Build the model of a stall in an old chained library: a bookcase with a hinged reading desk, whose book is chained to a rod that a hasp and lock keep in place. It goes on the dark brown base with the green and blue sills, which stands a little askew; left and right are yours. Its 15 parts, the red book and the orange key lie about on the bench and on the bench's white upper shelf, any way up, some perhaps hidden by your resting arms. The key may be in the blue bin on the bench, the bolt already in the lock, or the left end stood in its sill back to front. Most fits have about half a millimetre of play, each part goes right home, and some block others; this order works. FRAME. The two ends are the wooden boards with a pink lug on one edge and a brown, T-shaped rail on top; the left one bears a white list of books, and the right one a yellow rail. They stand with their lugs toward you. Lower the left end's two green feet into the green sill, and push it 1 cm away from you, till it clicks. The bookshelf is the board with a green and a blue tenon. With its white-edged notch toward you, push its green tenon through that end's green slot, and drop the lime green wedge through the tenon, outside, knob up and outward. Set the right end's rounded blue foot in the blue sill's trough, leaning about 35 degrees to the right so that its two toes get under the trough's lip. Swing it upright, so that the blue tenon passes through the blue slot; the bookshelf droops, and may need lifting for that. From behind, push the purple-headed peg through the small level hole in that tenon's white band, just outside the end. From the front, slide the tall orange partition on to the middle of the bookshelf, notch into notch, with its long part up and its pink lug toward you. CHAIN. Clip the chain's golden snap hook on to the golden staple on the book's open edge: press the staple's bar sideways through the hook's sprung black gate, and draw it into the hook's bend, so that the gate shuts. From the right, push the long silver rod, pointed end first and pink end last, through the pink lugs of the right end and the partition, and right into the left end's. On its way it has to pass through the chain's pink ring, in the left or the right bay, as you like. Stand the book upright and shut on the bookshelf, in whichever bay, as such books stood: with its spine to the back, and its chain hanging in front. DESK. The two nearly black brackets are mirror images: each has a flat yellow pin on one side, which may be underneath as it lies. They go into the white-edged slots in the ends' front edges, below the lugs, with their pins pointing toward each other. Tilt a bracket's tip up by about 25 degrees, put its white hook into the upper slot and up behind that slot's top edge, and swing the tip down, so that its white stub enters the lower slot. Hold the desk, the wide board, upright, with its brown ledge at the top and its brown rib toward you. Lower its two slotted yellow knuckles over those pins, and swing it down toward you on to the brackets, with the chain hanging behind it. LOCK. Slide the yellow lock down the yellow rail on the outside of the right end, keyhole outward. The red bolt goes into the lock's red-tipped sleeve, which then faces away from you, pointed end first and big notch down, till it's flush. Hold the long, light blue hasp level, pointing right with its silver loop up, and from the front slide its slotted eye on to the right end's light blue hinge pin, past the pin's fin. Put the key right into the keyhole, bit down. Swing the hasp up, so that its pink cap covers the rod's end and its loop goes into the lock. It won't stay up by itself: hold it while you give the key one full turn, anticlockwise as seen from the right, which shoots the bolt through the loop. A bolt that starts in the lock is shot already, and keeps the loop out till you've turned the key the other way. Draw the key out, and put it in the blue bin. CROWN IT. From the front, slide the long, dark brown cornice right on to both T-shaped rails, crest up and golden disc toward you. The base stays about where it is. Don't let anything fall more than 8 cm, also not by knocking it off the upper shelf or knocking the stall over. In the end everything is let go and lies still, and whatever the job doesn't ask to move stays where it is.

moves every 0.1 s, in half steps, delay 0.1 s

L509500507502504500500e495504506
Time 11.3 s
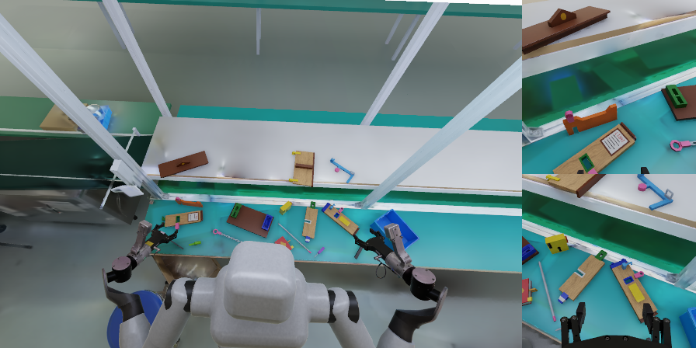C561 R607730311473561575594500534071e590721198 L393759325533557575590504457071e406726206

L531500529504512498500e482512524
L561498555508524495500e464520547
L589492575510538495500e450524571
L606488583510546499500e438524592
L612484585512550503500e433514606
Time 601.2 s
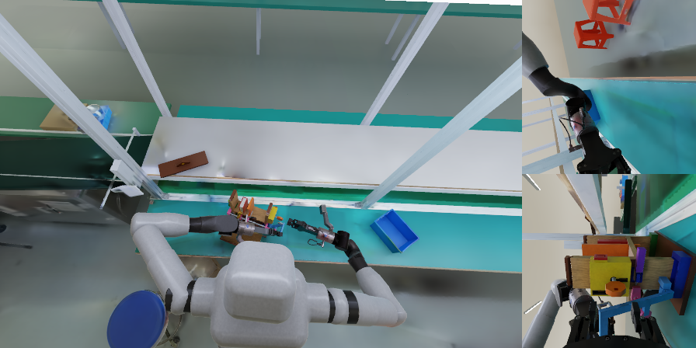C561 R535765334407499536499600501043e612727243 L524761317593536493465592515012e394698308

L483494508493498485490
L482494506493500485490
L482494506493500485490
L484496505495500486490
L486498505495500488490
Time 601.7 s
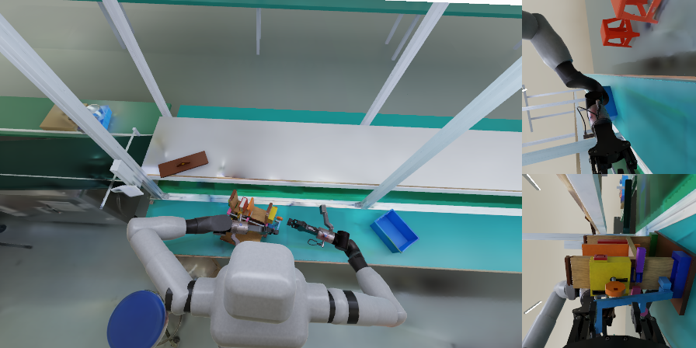C561 R535765334407499536499600501043e612727243 L519758318597521492479597509012e392700305

L488498505495500488490
L488498505495500490490
L488498503495500492490
L490500503495500492490
L490500503497500492490
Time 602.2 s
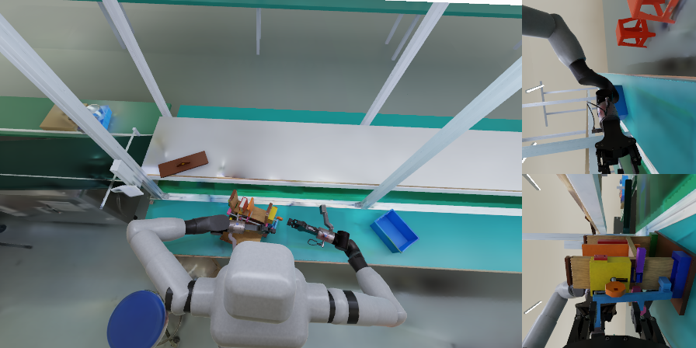C561 R535765334407499536499600501043e612727243 L517757320599512491489599505012e391702304

L492500503497500494490
L494500503497500494490
L492500503497500494490
L492500503497500492490
L492500503497500492490
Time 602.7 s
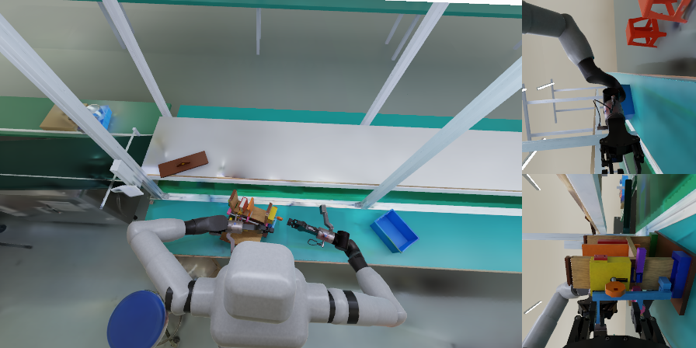C561 R535765334407499536499600501043e612727243 L515757320599505491495600503012e391704303

L492500505495500494490
L492500505495500494490
L492500505497500492490
L492500503497500492490
L496502502
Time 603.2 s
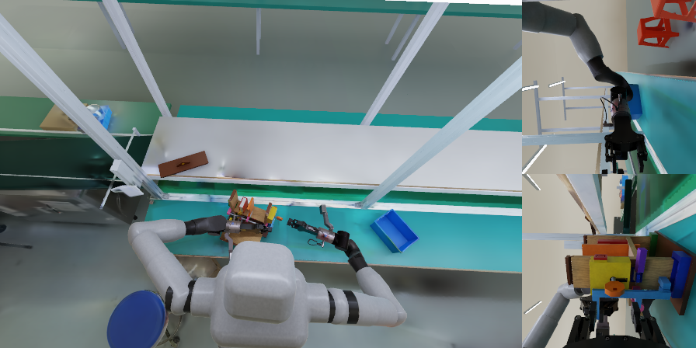C561 R535765334407499536499600501043e612727243 L512756321600498491502600500012e392705303

hold
hold
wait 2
R483502508e494508503
R448502521502502496500e481524510
R420496529503502494500e471536515
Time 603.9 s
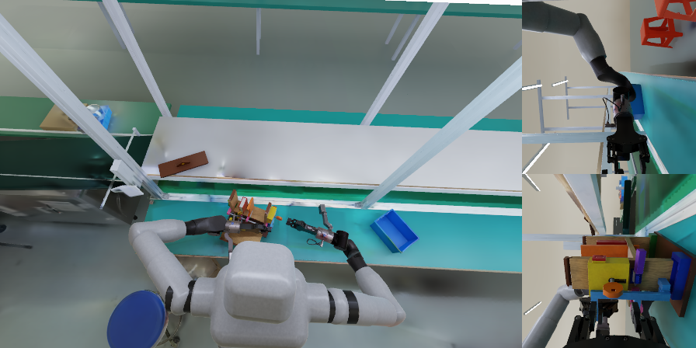C561 R533765336407500536500600500043e611728243 L512756321600497491503600499012e392706303

R430490524e475530514
R467490511e487514509
R492496503
hold
hold
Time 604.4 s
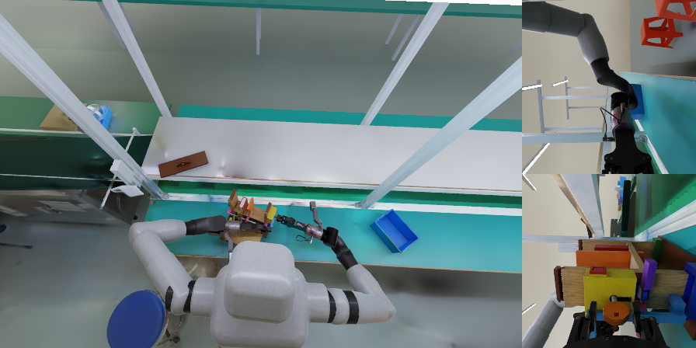C561 R522764339407501537502600502043e607733245 L512756321600497491503600499012e392706303

hold
R500500502502500498460
R498500502502500498460
R498500502500500500470
R500500502500500500471
R500500500500500500471
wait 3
R500500500537500485490
R500500500574500470490
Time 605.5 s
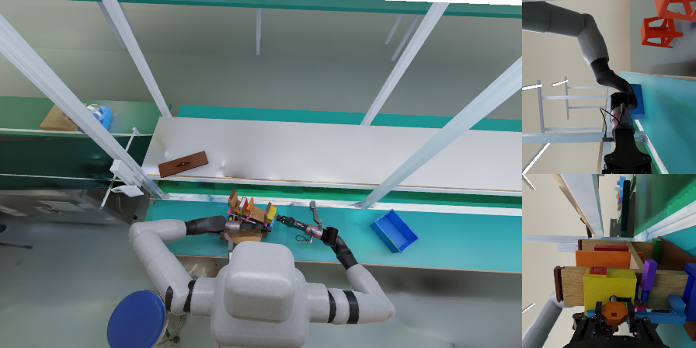C561 R522764340407501537505600508030e607733246 L512756321600497491503600499012e392706303

R500500500583498467490
R502500500582498469490
R502500500582498469490
R500500500583500467490
R500500500582500469490
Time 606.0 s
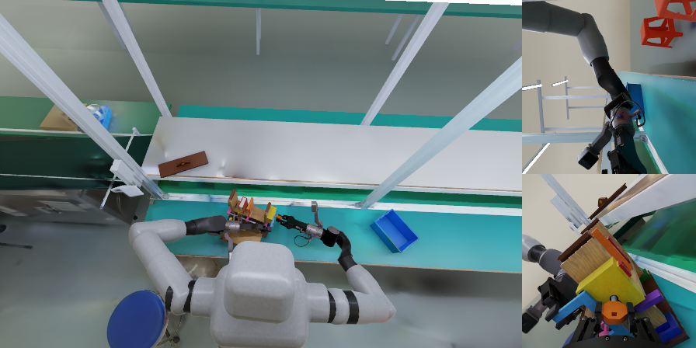C561 R522764339407502537530559575030e607733245 L512756321600497491503600499012e392706303

R500498500582498469490
R500498500582498469490
R500498500582500469490
R500498502584500469490
R500498500582500469490
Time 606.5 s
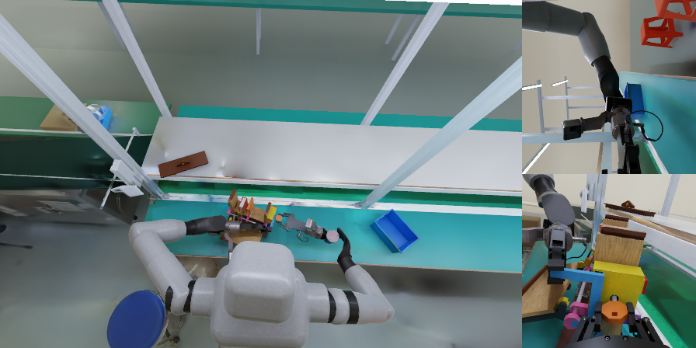C561 R522765339407502537535477591030e605735245 L512756321600497491503600499012e392706303

R500498500582500469490
R500498500582498469490
R500498500582498471490
R500498500582500471490
R500498500584500471490
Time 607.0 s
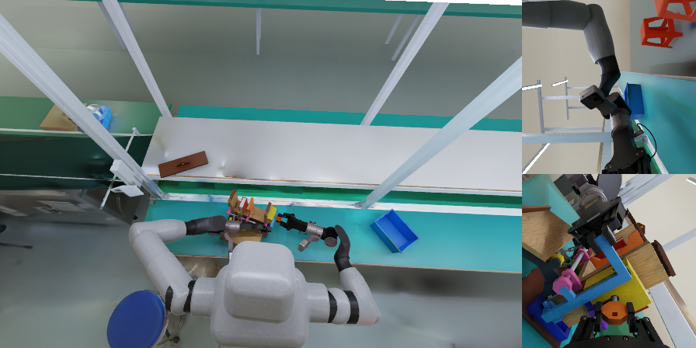C561 R522765339407503536515412545030e597742242 L512756321600497491503600499012e392706303

R500498500590500468490
R500498498564500476490e463518493
R500498496543498484490e477510494
R500498496521498492490
hold
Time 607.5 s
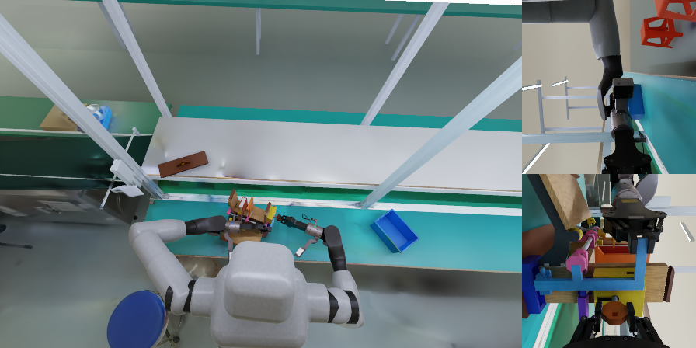C561 R522765340407502537499400502030e586749239 L512756321600497491503600499012e392706303

hold
R500500498500500500516
R500500498500500500516
R500500500500500500513
hold
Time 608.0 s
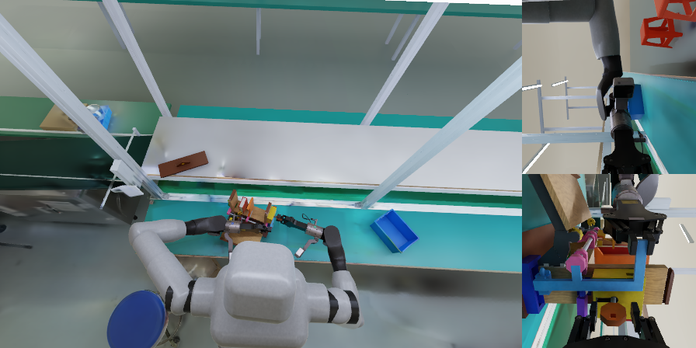C561 R522764339407502537499400501043e586749239 L512756321600497491503600499012e392706303

hold
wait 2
R500500500463502515500
R500500500426502530500
R497506494403498537500e623422531
R499514490385496542500e637404546
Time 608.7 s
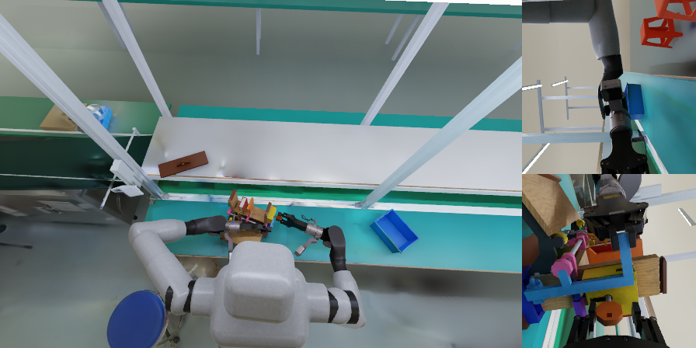C561 R522763341408499539510403520044e589747240 L512756321600497491503600499012e392706303

R501516488369496545500e625402551
R503518486358496551500e605408551
R505518484352494553500e582420545
R505518484348494555500e563434537
R502514482346492558500e547448528
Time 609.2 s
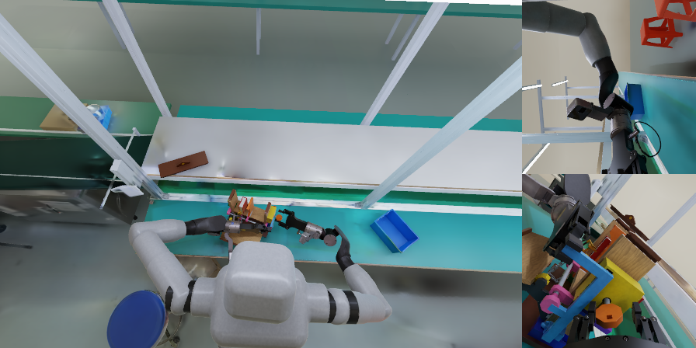C561 R522763342408499540533442575045e605735246 L512756321600497491503600499012e392706303

R500510478351492559500e534460519
R498502478361494558500e523472512
R496496482374494553500e515480507
R495496486395496543500
R497498494415498534500
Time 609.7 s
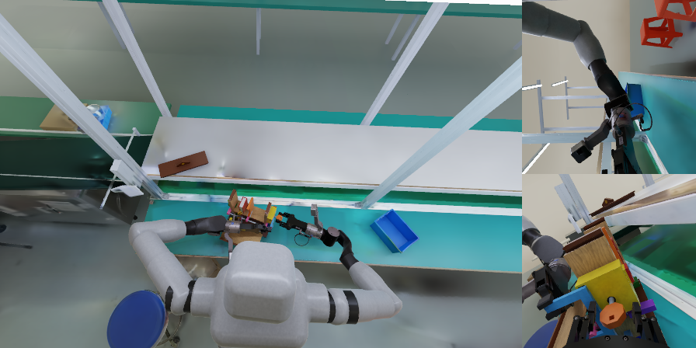C561 R522764340407501538532554578045e611728249 L512756321600497491503600499012e392706303

R500502496417500533500
R500502498416500531500
R500502498416500531500
R502500500419500533500
R502500498455498518500
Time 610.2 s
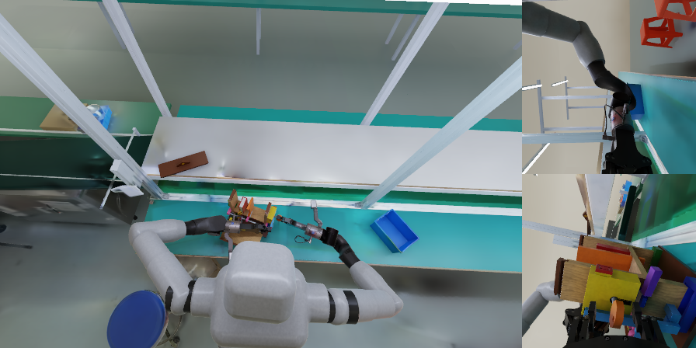C561 R522764340407501537505599511045e612728250 L512756321600497491503600499012e392706303

R500500498492498503500
hold
hold
hold
R500500502500500500460
R498500502500500500460
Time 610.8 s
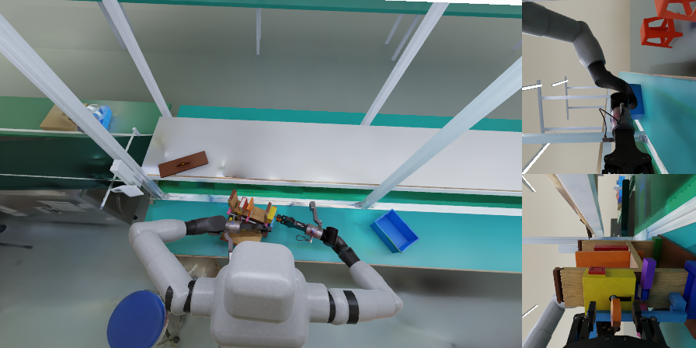C561 R522764339407501537501600499038e611728250 L512756321600497491503600499012e392706303

R498500500500500500468
R500500500500500500488
R500500500500500500492
R500500500500500500492
R500500500500500500492
hold
R500500500537500485492
R500500500574500470492
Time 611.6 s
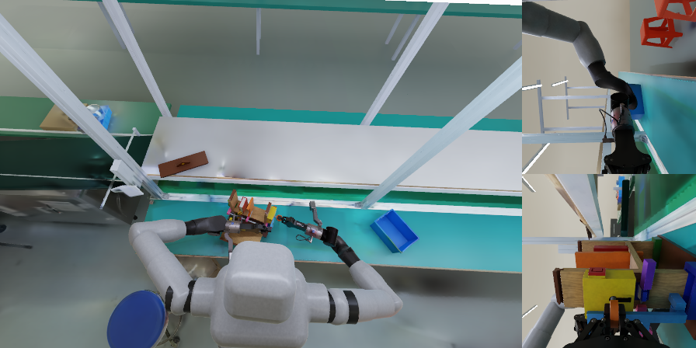C561 R522764340407501537504600506009e611728250 L512756321600497491503600499012e392706303

R500498500584500469492
R500498498584498469492
R500498500581498467492
R500500500583500467492
R500498498584500469492
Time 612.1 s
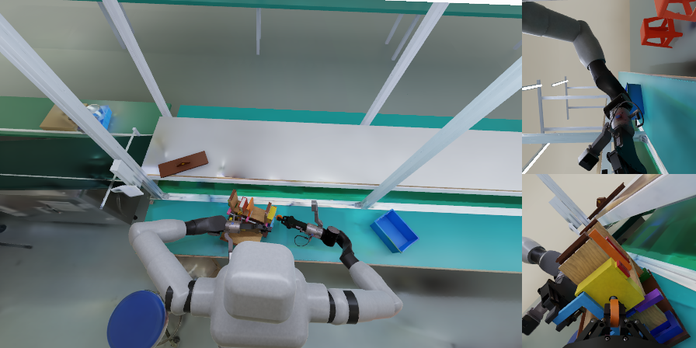C561 R522764340407502537530561573009e611728249 L512756321600497491503600499012e392706303

R500498498584498469492
R500500500584498469492
R500500502584500469492
R498498502584500469492
R500498500584500469492
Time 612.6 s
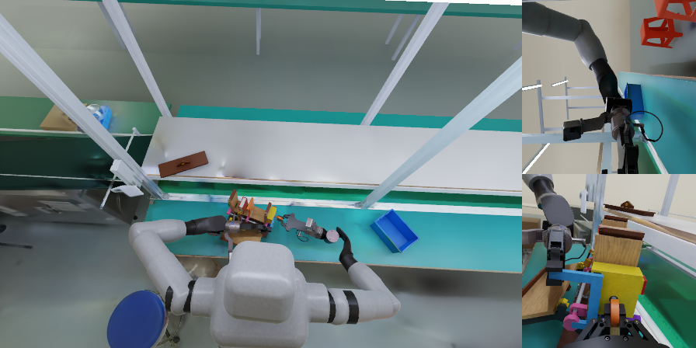C561 R522764340407502537535478591009e609730249 L512756321600497491503600499012e392706303

R500498500584500469492
R500498500582500469492
R502498500582500469492
R502498500584500469492
R500498500588500468492
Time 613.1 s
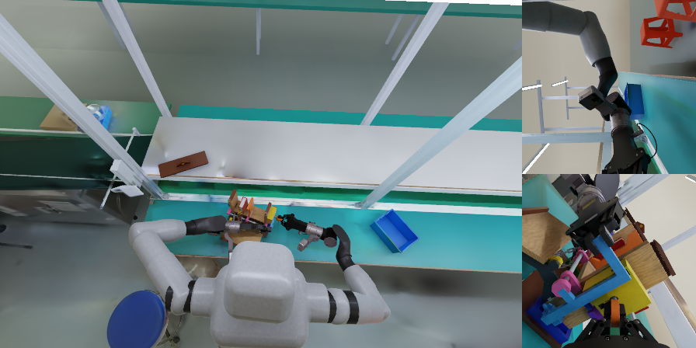C561 R522764339407502536516413547009e603737244 L512756321600497491503600499012e392706303

R502500500595500466492e442540477
R502500500566500476492e471520488
R502500496541498484492e486510495
R502498498518498494492
hold
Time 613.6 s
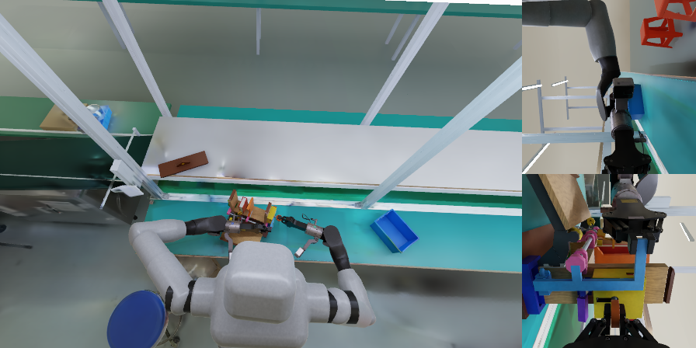C561 R522765340407501537499400502009e594744241 L512756321600497491503600499012e392706303

hold
hold
hold
R500500500500500500537
R500500500500500500537
R500500500500500500529
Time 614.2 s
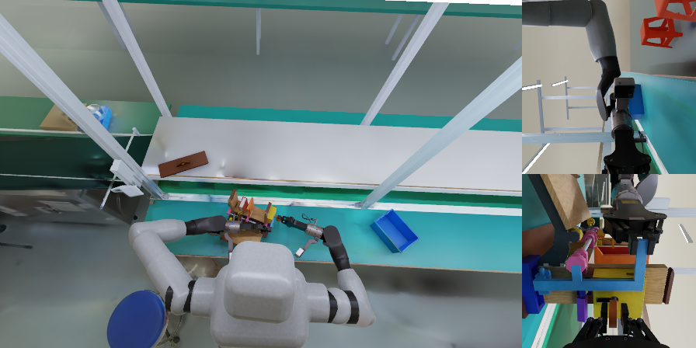C561 R522765339407501537499400501026e594744241 L512756321600497491503600499012e392706303

R500500500500500500510
hold
hold
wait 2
R500500500467502513500
R500500500432502526500
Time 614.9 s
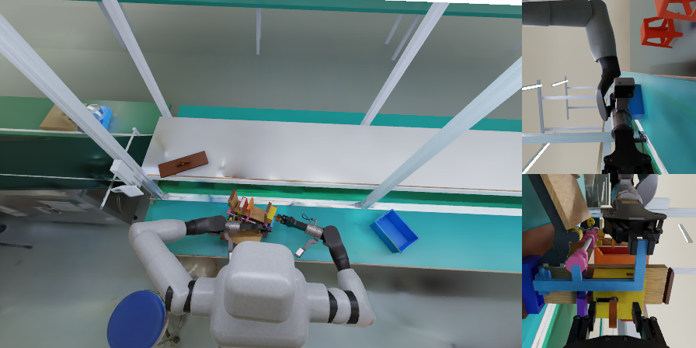C561 R522764340407501537501400505045e595743241 L512756321600497491503600499012e392706303

R500504496418500531500e577444529
R499510492408498532500e594426542
R499516490401496535500e584424547
R501518488395496537500e568432544
R501518490391496538500e551444538
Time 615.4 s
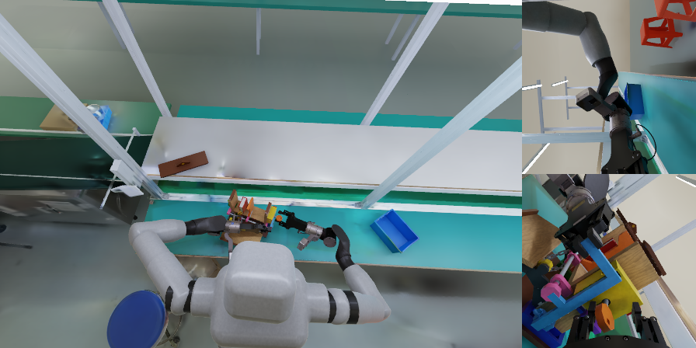C561 R521762341408498539525422558045e605735246 L512756321600497491503600499012e392706303

R501514490391496538500e539454529
R499510488395496539500e526466520
R499506488401496539500
R497504490444496521500
R497502492488498503500
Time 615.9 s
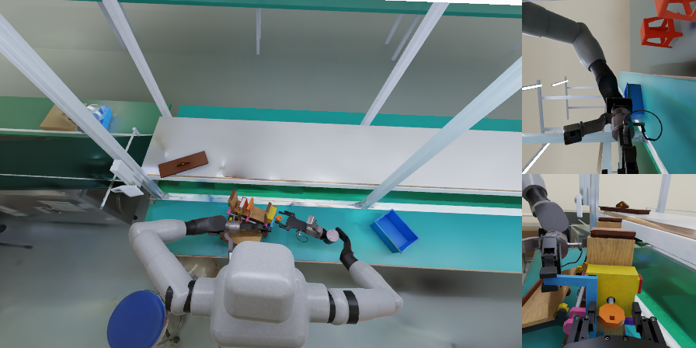C561 R522764340407501538538498593045e612728251 L512756321600497491503600499012e392706303

R500500496
hold
R500502496
R500502496
hold
hold
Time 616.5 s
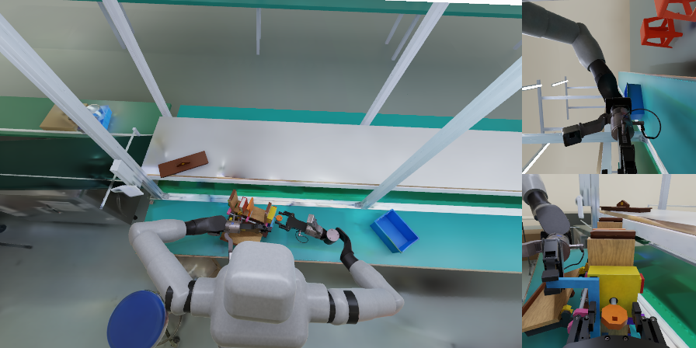C561 R522764340407501537537500593045e612727251 L512756321600497491503600499012e392706303

hold
hold
R500502500500500500460
R498502500500500500460
R498500502500500500468
R498500500500498500471
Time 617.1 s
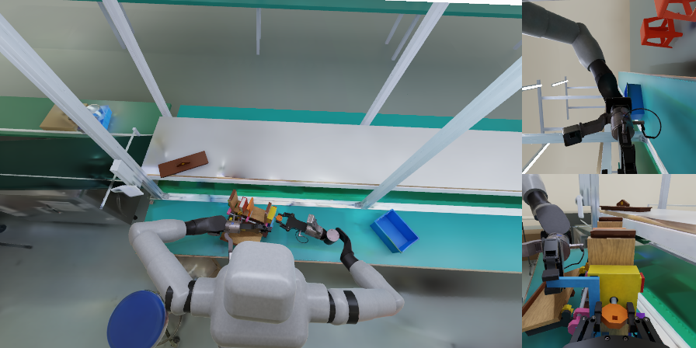C561 R522764339407501537537500593030e612727251 L512756321600497491503600499012e392706303

R500500500500498500471
R500500500500500500471
hold
hold
R500500500535500487490
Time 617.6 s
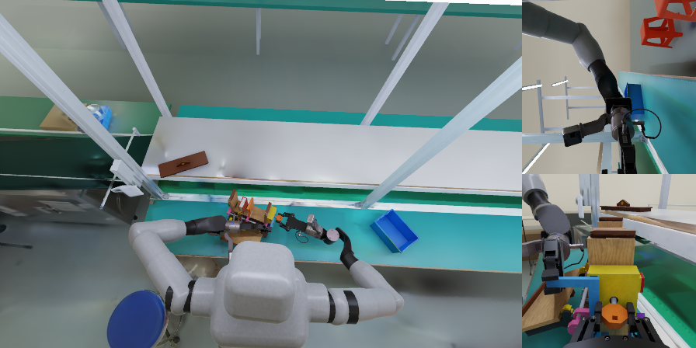C561 R522764340407501537537501593030e612727251 L512756321600497491503600499012e392706303

R500500500568498472490
R500500500576498469490
R500500500576500471490
R500500500576500471490
R502500500576500471490
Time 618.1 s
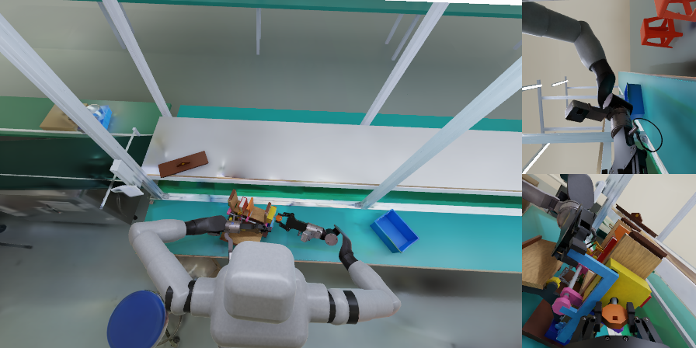C561 R521764339407502536527437573030e609730249 L512756321600497491503600499012e392706303

R502500502576500471490
R502500502576500471490
R502500502580500471490
R502500502584500469490
R502500500556500479490
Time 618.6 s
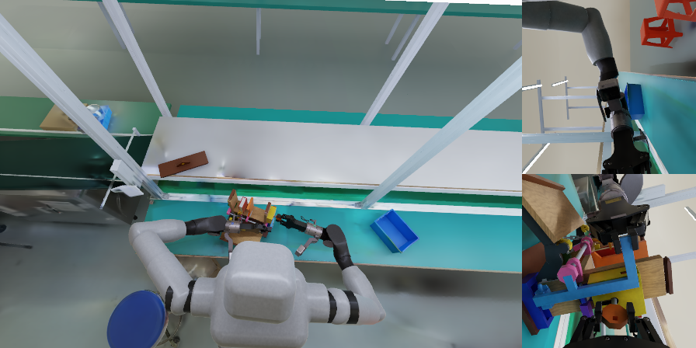C561 R521764339407502536505402517030e601739243 L512756321600497491503600499012e392706303

R502500500529500489490e508492501
Re514488505
hold
hold
hold
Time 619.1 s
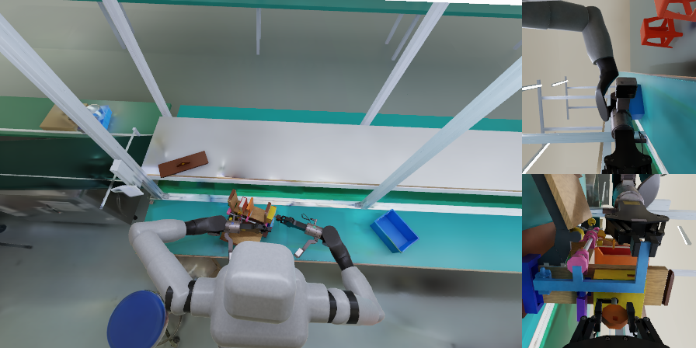C561 R521765339407501537498400498030e600740243 L512756321600497491503600499012e392706303

R504500500
R506498499
R508500499
R508498499e520482504
R508500499e523480506
R508500497
R510500499
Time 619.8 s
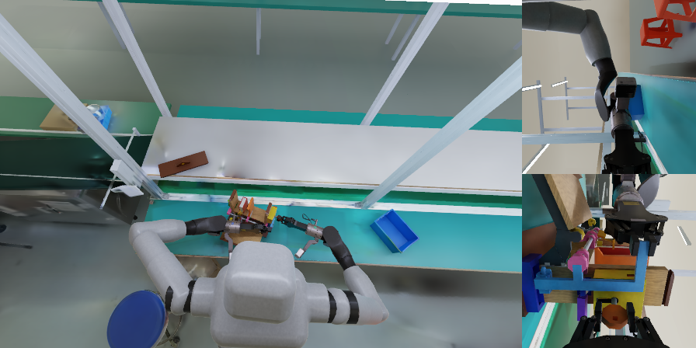C561 R522765339407501536498400498030e603737244 L512757321599497490503600499012e392706303

R512498499
R512498499
R512498501e516484503
R510498503e516484505 L498498504
R510498503 L498498504
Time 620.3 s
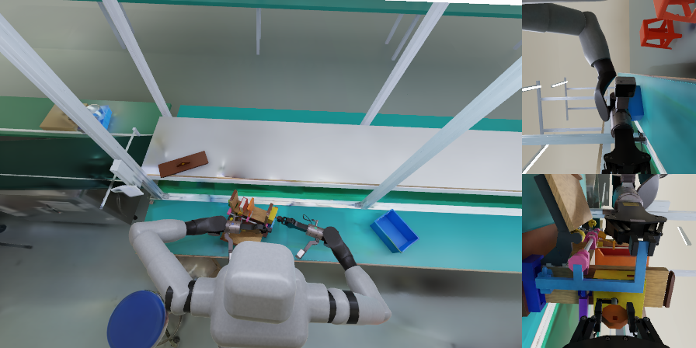C561 R523765338407501536498400499030e604736244 L512757321599497490503600499012e392706303

R510498503 L498498504
R510498503 L498498504
R510498505 L498498504
R508498505 L498498504
R508498505 L498498504
R510498505 L498498504
R510498505 L498498504
R508498505 L498498504
R508498505 L498498504
R510498505 L498498504
R510498505 L498498504
R506498505 L498498504
R505498506 L498498504
R503498508 L498498504
R501498508 L498498504
R499498508 L498498504
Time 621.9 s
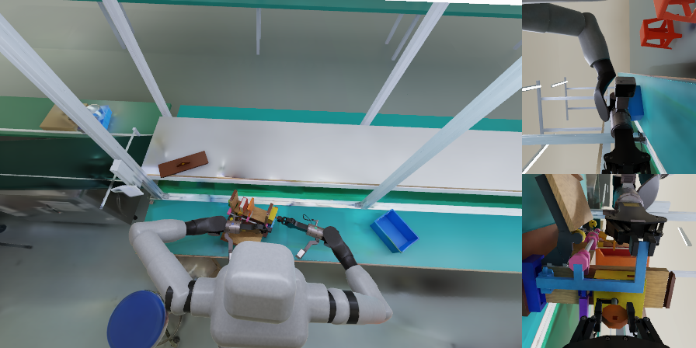C561 R523765338407501536498400499030e605735244 L512757321599497490503600499012e392706303

R499498506
R497498506e506494505
R497498506e507494507
R496498504
R498498504
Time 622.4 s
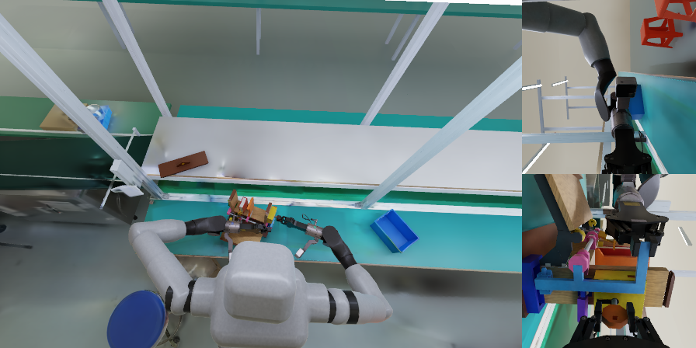C561 R522765339407501536498400499030e605735245 L512756321600497491503600499012e392706303

R500498504
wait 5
R500500502510502495490
R500500502519502492490
R504500502512500495490
R506500499
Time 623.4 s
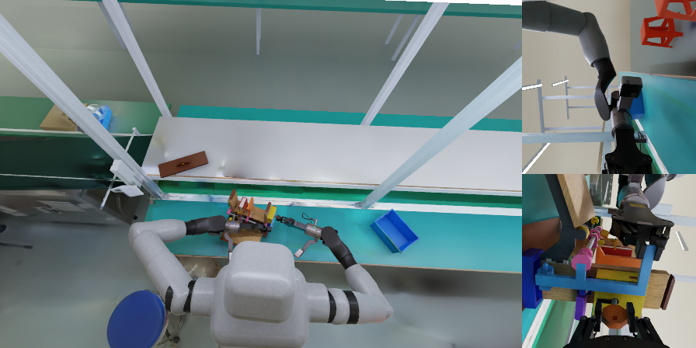C561 R521765339407502537495401491030e605735245 L512756321600497491503600499012e392706303

R508500499
R508500499
R508500499
R508500499
R510500499
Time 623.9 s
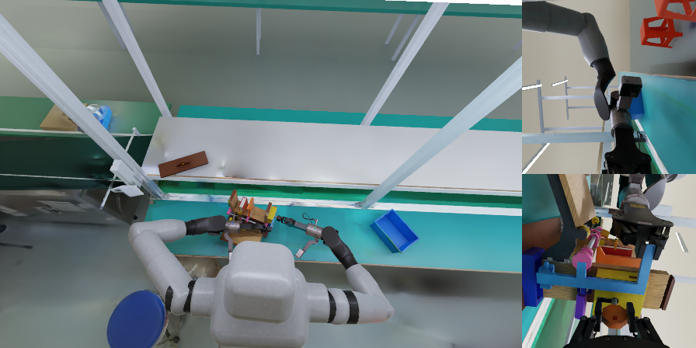C561 R522765339407502536494401491030e606734245 L512756321600497491503600499012e392706303

R512500499
R512500499
R512500499
R510500501
R506500501
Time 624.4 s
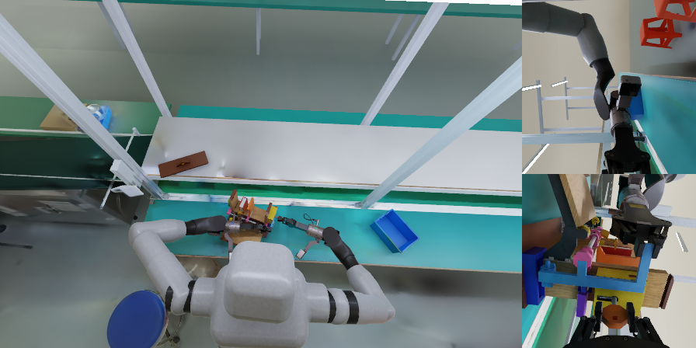C561 R523765338407502536495401491030e606734245 L512757321599497490503600499012e392706303

R504500502
R504500502
R504500502
R504500502
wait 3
L500500500500500500514
L500500500500500500509
L500500500500500500506
hold
hold
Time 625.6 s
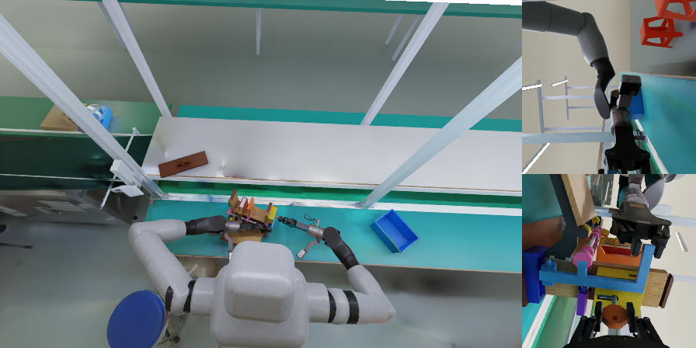C561 R524765338407502536495401491030e607734245 L512756321600497491503600499020e391706303

hold
L486502501e494496495
L456502504e481490484
L448504505e476486480
L470504505e487492489
L492502501
